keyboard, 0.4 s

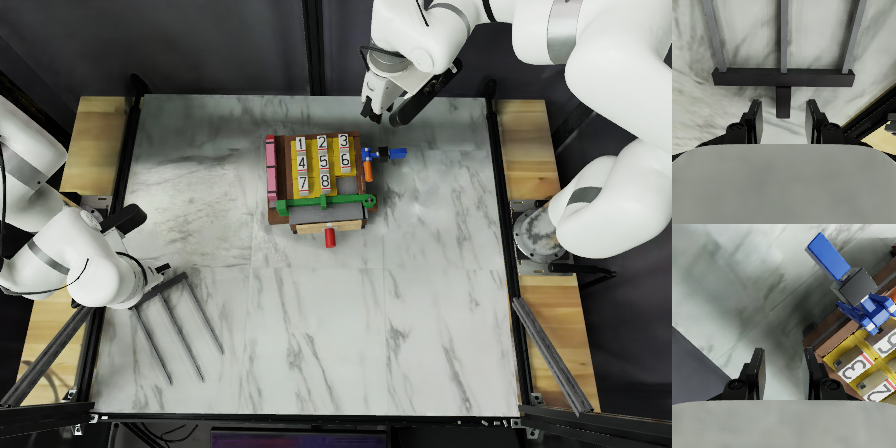R 94 816 544, 0 100 0, -65 0 -76, 30. L -403 930 198, -16 96 25, -85 0 -53, 39. Camera 991, 0 94 33, 100 0 0

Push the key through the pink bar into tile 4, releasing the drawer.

L> a4 f35 w9
